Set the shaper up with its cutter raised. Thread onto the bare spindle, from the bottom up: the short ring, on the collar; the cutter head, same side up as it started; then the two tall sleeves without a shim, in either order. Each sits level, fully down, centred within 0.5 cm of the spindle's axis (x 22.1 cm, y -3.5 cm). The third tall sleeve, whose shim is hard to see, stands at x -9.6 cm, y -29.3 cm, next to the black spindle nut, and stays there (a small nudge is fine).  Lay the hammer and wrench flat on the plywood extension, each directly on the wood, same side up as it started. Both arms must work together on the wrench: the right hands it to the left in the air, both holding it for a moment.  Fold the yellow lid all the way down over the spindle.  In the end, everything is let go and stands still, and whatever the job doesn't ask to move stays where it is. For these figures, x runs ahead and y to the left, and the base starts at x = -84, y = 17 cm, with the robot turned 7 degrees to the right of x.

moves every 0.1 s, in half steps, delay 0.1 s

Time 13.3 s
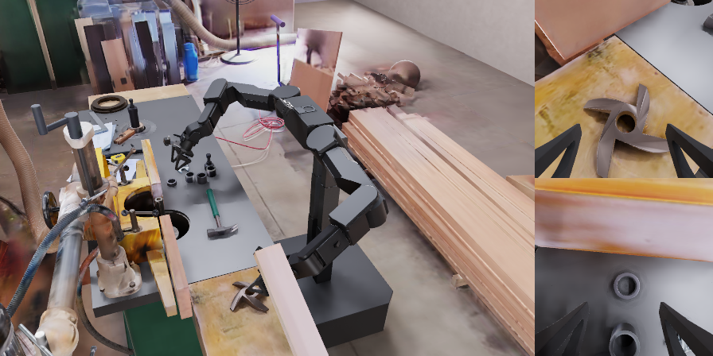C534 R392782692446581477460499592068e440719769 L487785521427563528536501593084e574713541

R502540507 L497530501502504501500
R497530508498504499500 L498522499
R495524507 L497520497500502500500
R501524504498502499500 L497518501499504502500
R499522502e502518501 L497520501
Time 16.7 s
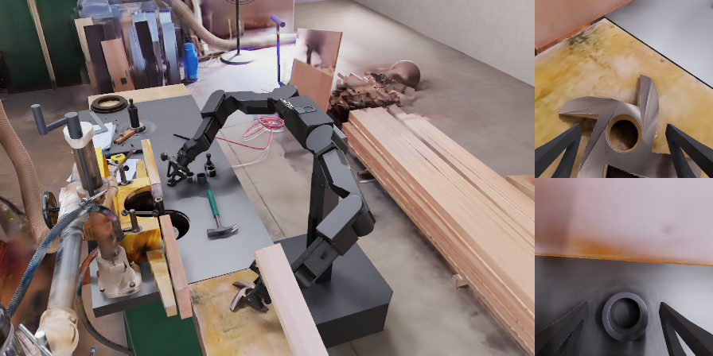C534 R385801691443579476462500592068e439731764 L482800524427561531540501592084e565721539

R502518505 L496508505
R503514503 L499504502
R504512501 L499504502
R506512502 L499504502
R505512504 L499504502
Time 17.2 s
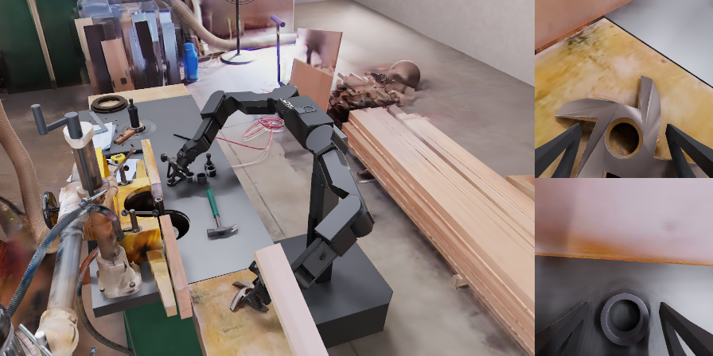C534 R385803691443579477462500592068e439732764 L481801524427561531540501592084e564722539

R503508503 L499504502
L499504502
L499504502
L499504502
R499502502500500500460 L499504502
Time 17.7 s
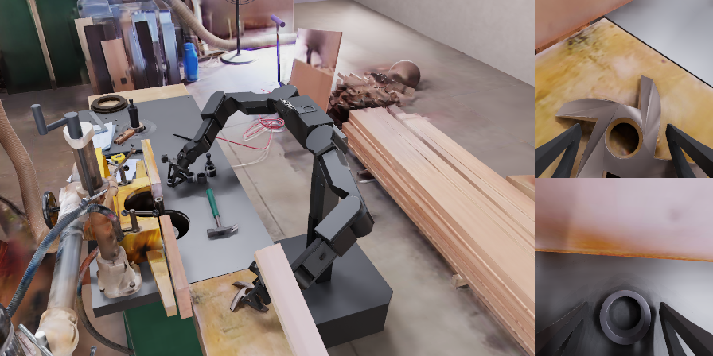C534 R385804691444579477462500592068e439732764 L481801524427561531540501592084e564722539

R499502502500500500460 L499504502
R499502502500500500460 L499504502
R500502500500500500460 L499504502
R500502500500500500460 L499504502500500500460
R499502502500500500460 L499504502500500500460
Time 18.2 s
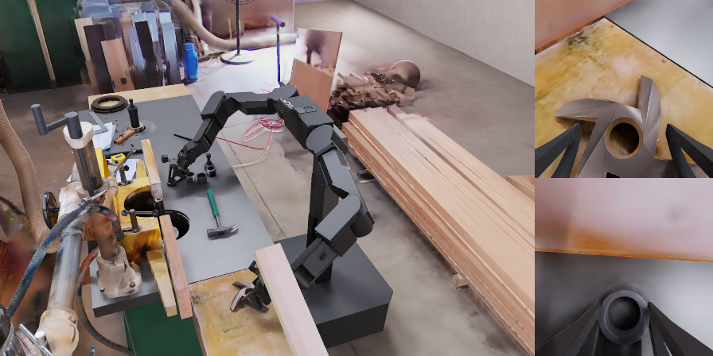C534 R385804691444579477462500592044e439732764 L481801525427560532540501592076e564722539

L502506501501500498460
L502506501501500498460
L502506501499500497460
R507480505 L502506501
R512458507 L502506501
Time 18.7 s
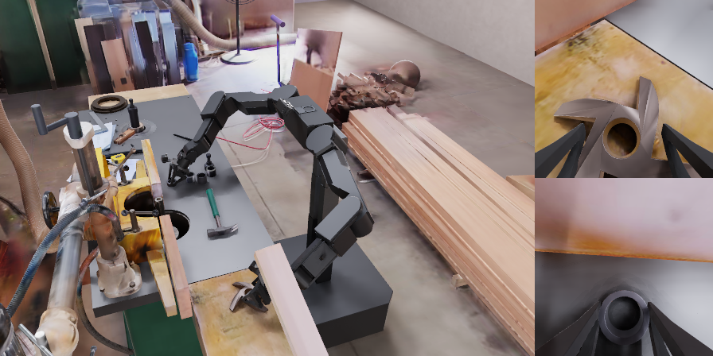C534 R385804691444580477462500593044e439731764 L481801525427560532540501592076e564722539

R518438481499496504490 L502506501
R516422455495492509490 L502506501
R517418436493488508490 L502506501
R520430420493486508490 L501490503
R519438411492486510490 L501476503
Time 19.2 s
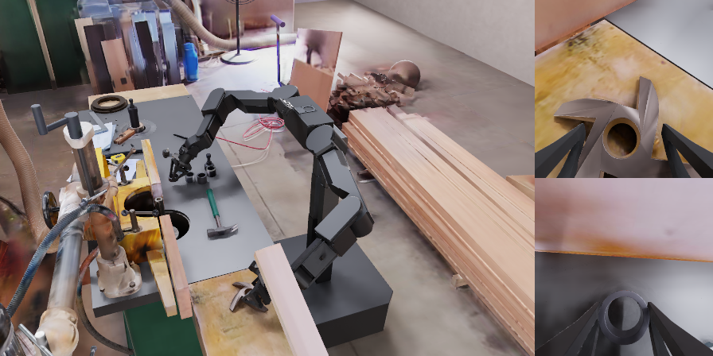C534 R389795688444580477462499592044e438728763 L481801525427561532540501592076e564722539

R521440408492484510490 L501460503
R519440411492484510490e483498458 L497434509
R516436414492486510490e483498458 L495414515501500504460
R518442415491488507490 L484390515502500511460
R517460440494490506490 L477398504500500517460
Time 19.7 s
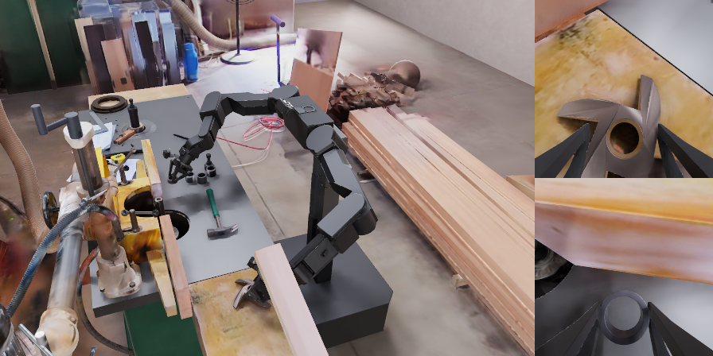C534 R393786669443576470453500589044e434728753 L483797528433567532540496592066e567719539

R511448440493490508490 L464402512498494518460
R510442436492490510490 L456408529497488514490
R513432417491488512490 L451396553500492517490
R517434411491486512490 L445396565501494520490
R513434416491488512490 L443400564500494519490
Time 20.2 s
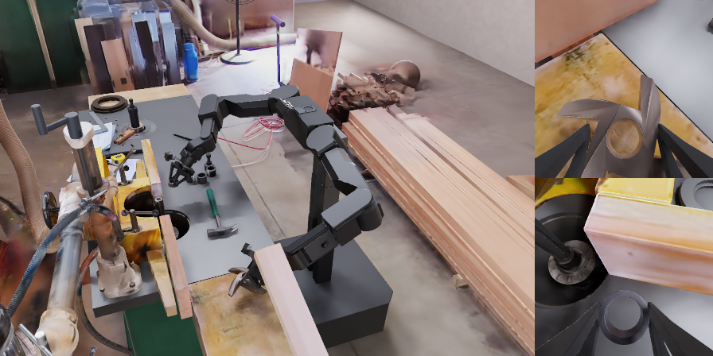C534 R396779654442573463447501585044e431727743 L476788535430567524531498595066e571715540

R510436425494490511490 L445402563498494516490
R508436424494490511490 L447400564498494518490
R506436424492490510490e493488449 L445398563500494519490
R506440425492492510490e495490449 L447400566500496517490
R499448425493492508490 L443404571500496519490
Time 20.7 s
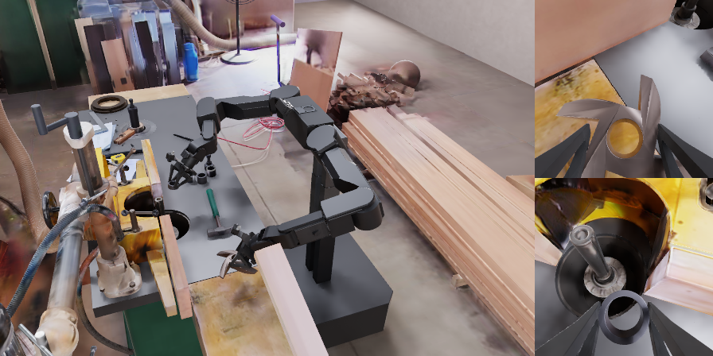C534 R400771639442569457441500580044e429725731 L468781546429568517522499598066e571714540

R496456424495492509490 L436404577501498520490
R485448431494494511490 L439408582502502518490
R485456452495496507490 L452416563500504517490
R477470470496500505490 L462420548500502517490
R470480476496502505490 L466424535498498516490
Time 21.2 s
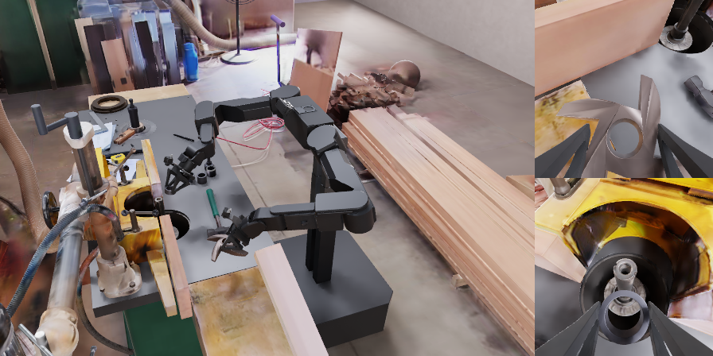C534 R399767624443566452436501577044e428724720 L460774559427568512515499599066e567717539

R472484477 L464422536500500519490e492512499
R483486477 L464422540500504519490e492514499
R486486480 L472434537501504515490
R487484483 L477444528498502512490
R488484485 L479442522497500514490
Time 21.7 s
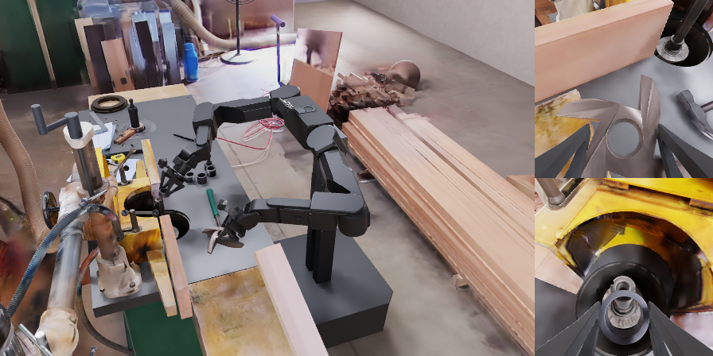C534 R394767621441565452437500577044e428724717 L456770564427567509511498599066e563720539

R490486486 L477436523498502516490
R491486484 L476434525498504516490
R493488485 L475434521498504516490
R497486486 L477434515498504518490
R499486491 L481434510496504518490
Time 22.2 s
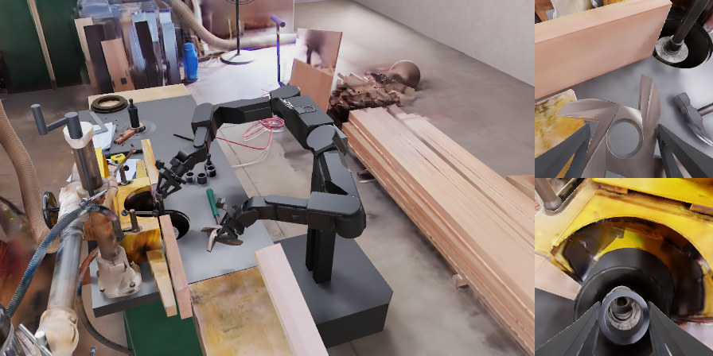C534 R392768620441565452437500578044e429724715 L455770567427568509510498599066e561721539

R501484492e501504498 L483436507496502518490
R503484492 L483436507496502516490
R503486491 L484436509498504516490
R503484492 L481436510498504518490
R503486492 L487450506497502514490
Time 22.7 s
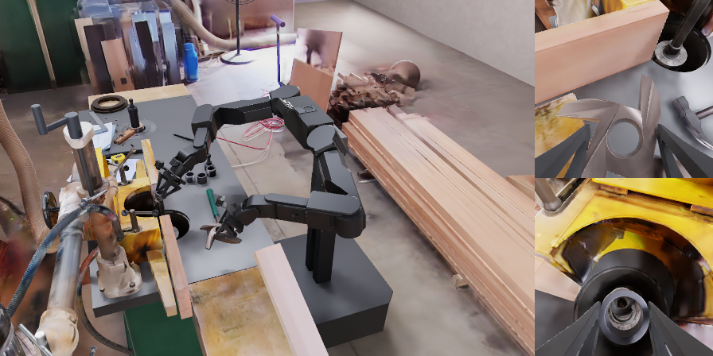C534 R392768619441565452437500578044e429725715 L453767567425565509510499599066e561721539

R501488496 L497478503
R501490496 L501496498
R501492496 L501496496
R501492496 L499496496
R501494498 L499496496
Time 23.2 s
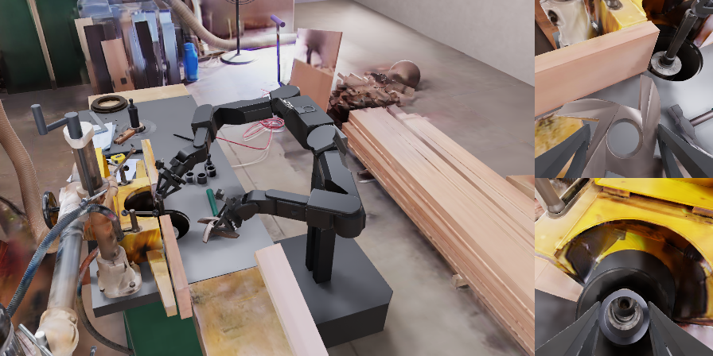C534 R392767618441564451437500577044e429725715 L452762569422562509512500599066e561720539

L499496497
L499498496
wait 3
R497504501
R496508501
R497516501
R497526503
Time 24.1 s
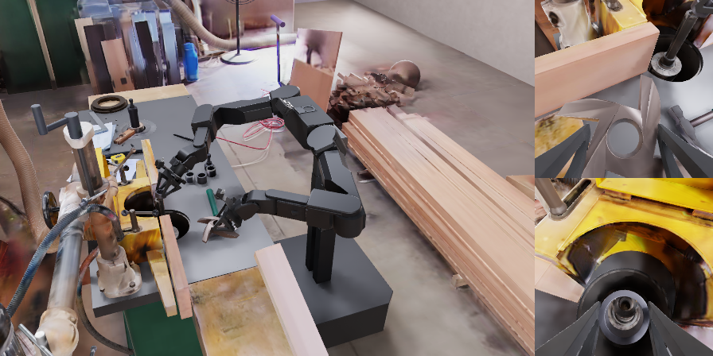C534 R392766618441563450436501577044e429725715 L452762568422562509512500599066e561720539

R495532502
R495538502
R495538502
R495534502
R495530502506502496509
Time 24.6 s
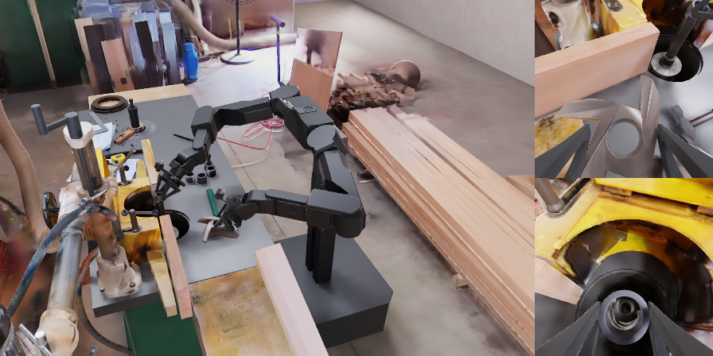C534 R391769617441563450436501577044e429726714 L452762568422562509512500599066e561720539

R496528501509502493500
R494526500513500488500
R498530499517500483500
R498532499518500481500
R496534499517500483500
